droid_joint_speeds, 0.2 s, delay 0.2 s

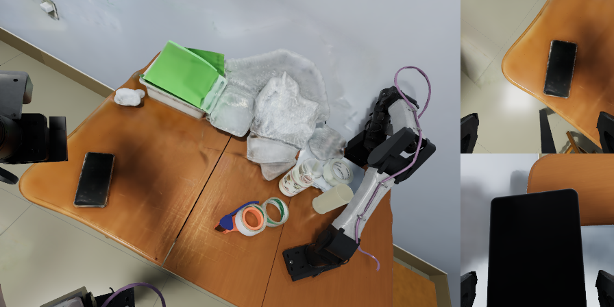R joints -40 141 134 -70 34 88, 338 -721 127, -22 -55 -80, -77 61 -20, 90. L joints 13 75 90 -79 6 11, 274 355 295, 44 0 -90, 0 -100 0, 90. Camera 12 201 711, 44 -39 -81, -24 -92 32

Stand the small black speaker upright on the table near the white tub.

[-0.01, 0.00, 0.01, -0.02, -0.02, -0.01, 0.00, 0.00, 0.00, 0.00, 0.00, 0.00, 0.00, 0.00]
